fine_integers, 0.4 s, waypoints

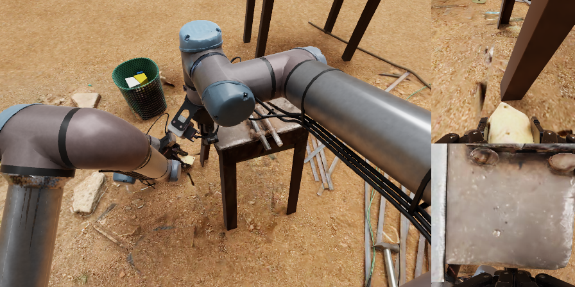R 489 41 401, -1 1 -100, -96 -28 1, 1. L 660 131 35, 12 -63 -76, -98 -19 0, 56. Camera 78 34 961, 58 -3 -81, -5 -100 0
48913,4089,40107,-25173,18795,141,72,66018,13091,3538,20078,-16507,7317,5632

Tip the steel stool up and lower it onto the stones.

49459,2337,40378,-25118,18766,199,41,65992,13100,3517,20083,-16491,7297,1634
